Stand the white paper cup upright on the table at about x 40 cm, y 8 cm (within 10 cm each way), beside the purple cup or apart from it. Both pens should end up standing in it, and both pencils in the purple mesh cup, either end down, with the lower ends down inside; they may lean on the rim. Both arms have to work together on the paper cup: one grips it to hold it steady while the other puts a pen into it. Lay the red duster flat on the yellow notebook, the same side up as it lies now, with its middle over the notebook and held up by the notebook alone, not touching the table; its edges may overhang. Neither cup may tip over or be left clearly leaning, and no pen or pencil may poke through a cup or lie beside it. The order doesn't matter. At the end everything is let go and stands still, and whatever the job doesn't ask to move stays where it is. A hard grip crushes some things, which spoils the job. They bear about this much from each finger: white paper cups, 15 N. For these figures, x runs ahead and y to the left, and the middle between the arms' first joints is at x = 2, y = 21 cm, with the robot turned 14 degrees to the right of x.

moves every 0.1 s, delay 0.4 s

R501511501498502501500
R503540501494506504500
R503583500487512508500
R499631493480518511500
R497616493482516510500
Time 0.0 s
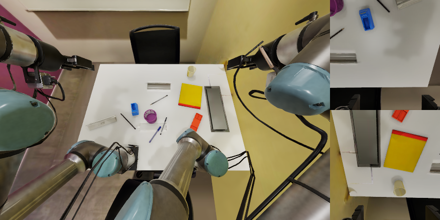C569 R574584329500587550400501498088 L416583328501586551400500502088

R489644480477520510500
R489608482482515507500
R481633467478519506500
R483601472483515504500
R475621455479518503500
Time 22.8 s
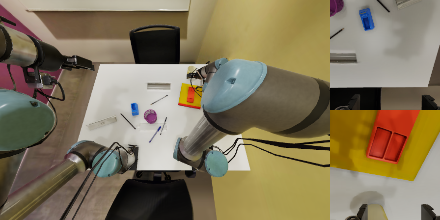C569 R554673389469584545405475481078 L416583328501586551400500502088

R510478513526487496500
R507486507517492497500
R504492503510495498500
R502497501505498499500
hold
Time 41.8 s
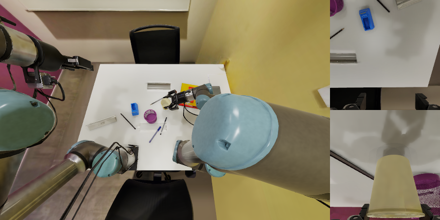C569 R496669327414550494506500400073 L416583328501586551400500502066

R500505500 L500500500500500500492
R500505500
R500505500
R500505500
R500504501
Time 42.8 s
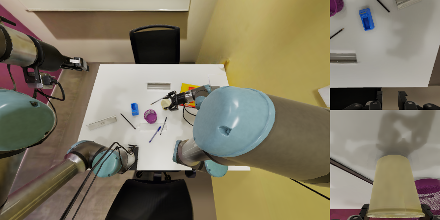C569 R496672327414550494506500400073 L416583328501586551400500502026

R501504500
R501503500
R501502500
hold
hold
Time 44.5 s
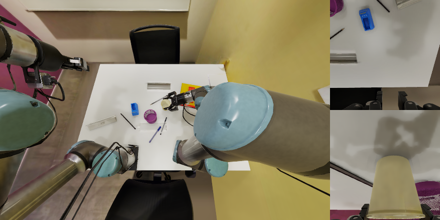C569 R496674327414550494506500400073 L417584328502586550400500504026

L555541501495539514500
L561547498495545515500
L567552494495550516500
L571556489495554517500
L575560484496558518500
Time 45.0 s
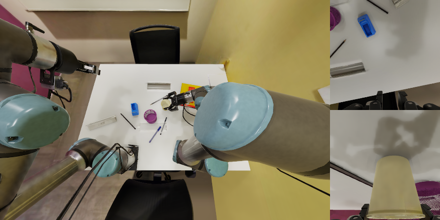C569 R496674327414550494506500400073 L427591329506588546405491530026

L577563477496562518500
L577565471497565519500
L576567464497567519500
L573568457497569518500
L569569451498571518500
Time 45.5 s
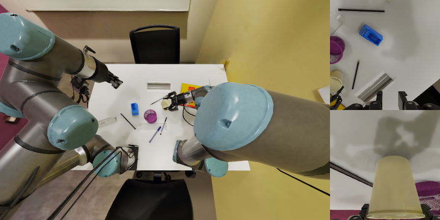C569 R496674327414550494506500400073 L448608327513592536437479575026

L564569446498572517500
L558569442499573516500
L552568439499572516500
L545566437499571515500
L538563436499570514500
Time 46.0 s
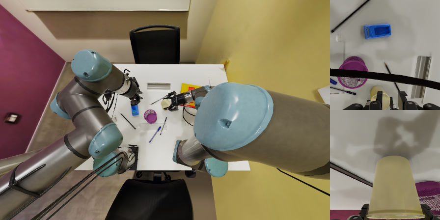C569 R496674327414550494506500400073 L471628315516596523507476597026

L531560436499568513500
L524557437499566512500
L518554440498563511500
L512550443498559510500
L507546448498555509500
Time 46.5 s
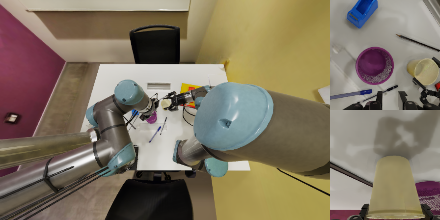C569 R496674327414550494506500400073 L485648296513599511574483565026

L503541453498550508500
L500536458499545507500
L499531464499539506500
L498526470499533505500
L497521477499526504500
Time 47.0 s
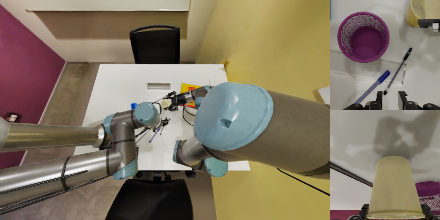C569 R496674327414550494506500400073 L489662281507600503599493514026

L497515484499519503500
L498510490499512502500
L499505494500507501500
L499503497500504501500
L500501498
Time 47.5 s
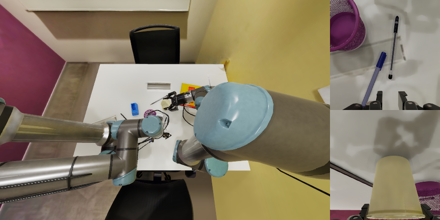C569 R496674327414550494506500400073 L489671270501600500596499473026

hold
hold
hold
hold
hold
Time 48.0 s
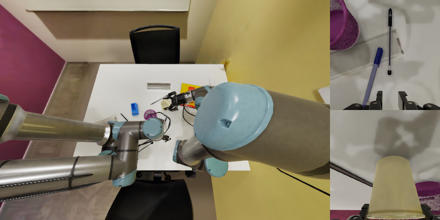C569 R496674327414550494506500400073 L489672268500600500594500467026

L499499502
L497495505500503500500
L494491511500507500500
L489485517500512500500
L484479522500516499500
L479475526500519499500
L475472528500522499500
L472470528500523500500
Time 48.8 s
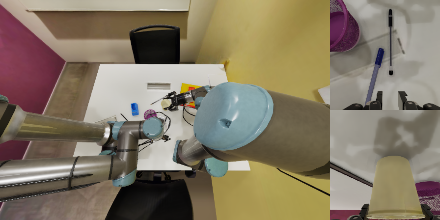C569 R496674327414550494506500400073 L488671270499600500593501463026

L471471527500523500500
L472472524500521500500
L475476520500518500500
L480482514500513500500
L486488509500509499500
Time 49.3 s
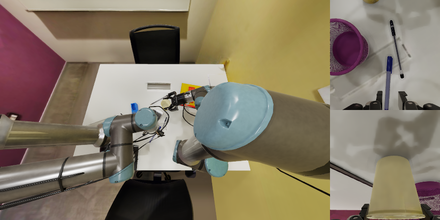C569 R496674327414550494506500400073 L481664278500600500583500444026

L492493505500505499500
L496496503
L498498501
hold
hold
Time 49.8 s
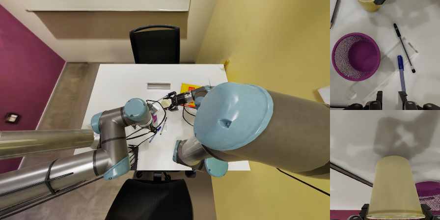C569 R496674327414550494506500400073 L475658282500600500573500432026

hold
L499501501
L496504504500503500500
L491510508500507500500
L484516512500512501500
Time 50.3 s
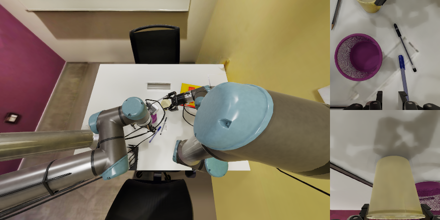C569 R496674327414550494506500400073 L474657283500600500572500431026

L478522515500516501500
L472526517500520501500
L468529518500522501500
L465530517500523500500
L464530516500523500500
L466527513500521500500
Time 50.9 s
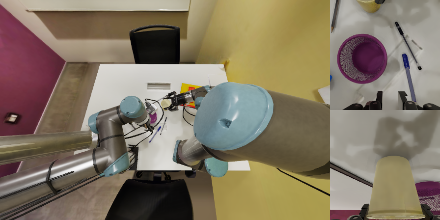C569 R496674327414550494506500400073 L470661286500600500565500424026

L470524510500518500500
L477518507500513501500
L484512504500509501500
L491508502500505501500
L495504501
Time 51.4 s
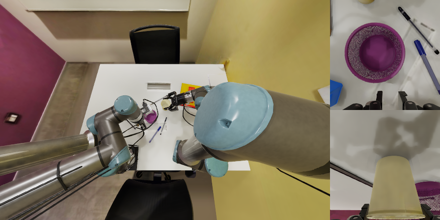C569 R496674327414550494506500400073 L460669291500600500545500411026

L497503501
L498502500
hold
hold
hold
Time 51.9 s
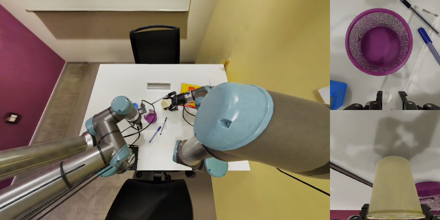C569 R496674327414550494506500400073 L457672292500600500539500408026

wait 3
L502500500
L504500499500498500500
L508500498500495499500
L513499496500492499500
L518499494500488499500
L523499491500485500500
L528499489500482500500
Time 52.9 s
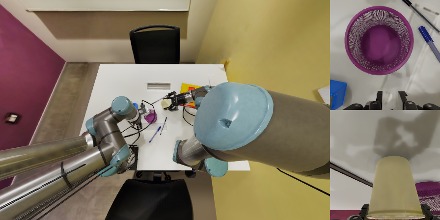C569 R496674327414550494506500400073 L457673292500600500539500408026

L532499486500480500500
L535499484500478500500
L537500481500476500500
L538500479500475500500
L538500476500474500500
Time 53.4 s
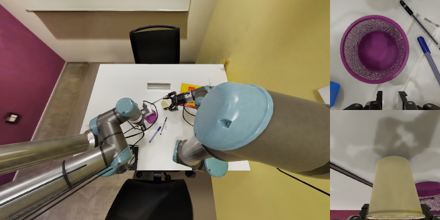C569 R496674327414550494506500400073 L463673289500600500552500415026

L538499474500474499500
L537499472500474499500
L535499471500474499500
L533499471500475500500
L530500472500476500500
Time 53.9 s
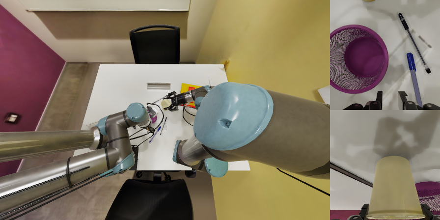C569 R496674327414550494506500400073 L474673283499600500572501431026

L527500473500478500500
L524500475500481500500
L520499478500484500500
L516499482500487500500
L512499486500490500500
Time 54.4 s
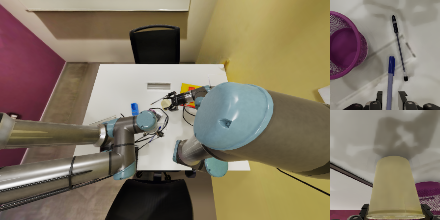C569 R496674327414550494506500400073 L484673275500600500588501452026

L508499491500494499500
L505499495500496499500
L503499497
hold
hold
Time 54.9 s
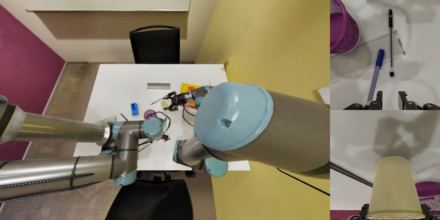C569 R496674327414550494506500400073 L488673269499600500594501465026

hold
hold
hold
hold
L500506502
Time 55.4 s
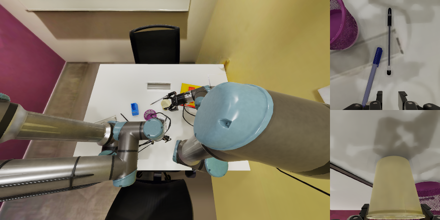C569 R496674327414550494506500400073 L489673268500600500594500467026

L500512503
L500513503
L501517503
L501519503
L501517503
L501519503
L501520504
L501518503
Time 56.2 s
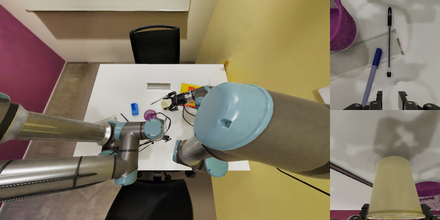C569 R496674327414550494506500400073 L490676269500600500594500467026

L501519503
L501520503
L501518503
L501519503
L501520504
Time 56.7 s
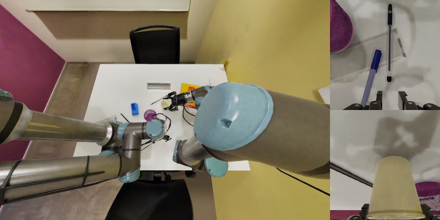C569 R496674327414550494506500400073 L490682270500600500594500467026

L501517503
L501514505
L502511507
L502507507
L502505507
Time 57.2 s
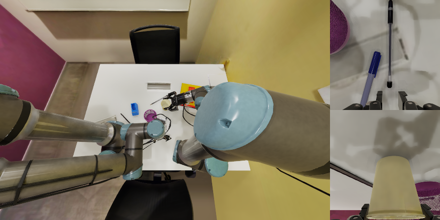C569 R496674327414550494506500400073 L490687270500600500594500467026

L502503505500501500474
L502501504500501500474
L501501502500501500474
hold
L501500501500500500489
